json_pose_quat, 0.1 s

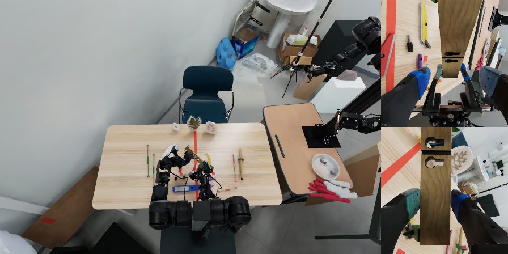R 319 -53 137, 98 1 -18, 16 -55 82, 32. L 335 13 176, 32 -76 -57, 15 -56 82, 57. Camera -97 46 1329, 49 -3 -87, -4 -100 1
{"right": {"position": [0.319, -0.053, 0.137], "rotation": [0.302, 0.673, 0.369, 0.565], "gripper": 0.032}, "left": {"position": [0.335, 0.013, 0.176], "rotation": [0.450, 0.875, 0.141, 0.110], "gripper": 0.057}}

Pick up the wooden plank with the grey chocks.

{"right": {"position": [0.319, -0.052, 0.138], "rotation": [0.302, 0.672, 0.368, 0.567], "gripper": 0.000}, "left": {"position": [0.338, 0.007, 0.173], "rotation": [0.449, 0.875, 0.140, 0.112], "gripper": 0.056}}
